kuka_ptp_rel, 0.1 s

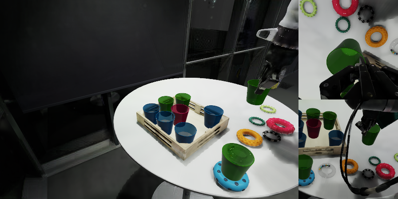R joints -21 -1 17 -141 -1 148 -37, 515 -36 189, 16 -2 -99, -56 82 -11, 4. Camera 286 563 448, 76 -42 -49, -51 -86 -4

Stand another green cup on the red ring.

PTP_REL {A1 -0.26, A2 -0.09, A3 -0.42, A4 -0.71, A5 0.28, A6 0.27, A7 -0.71}
GRIP(0.0)
